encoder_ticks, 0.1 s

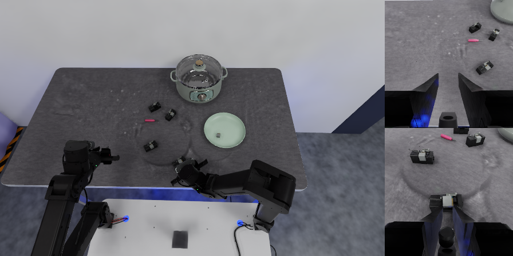R joints 65 97 32 24 25 20, 226 8 42, 68 44 -59, 55 -83 1, 15. L joints -1 35 39 -44 -1 -1, 226 302 187, 77 0 -64, 0 -100 0, 32. Camera -122 -44 926, 52 1 -86, 1 -100 -1
2793,3153,2418,2316,2336,2273,15,2032,2444,2488,1551,2041,2038,32

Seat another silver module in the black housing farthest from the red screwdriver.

2792,3175,2411,2344,2335,2272,8,2032,2444,2488,1551,2041,2038,32
